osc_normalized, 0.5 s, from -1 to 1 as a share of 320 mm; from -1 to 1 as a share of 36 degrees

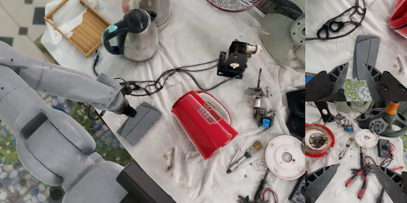R 267 -299 161, 58 14 -80, 25 -97 1, 78. L 197 252 74, 12 -16 -98, 16 -97 17, 33. Camera 89 14 1174, 18 17 -97, 68 -73 0

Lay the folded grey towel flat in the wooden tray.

[0.000, 0.000, 0.000, 0.000, 0.000, 0.000, -1.00, 0.043, -0.008, -0.054, 0.101, 0.049, -0.057, 0.14]
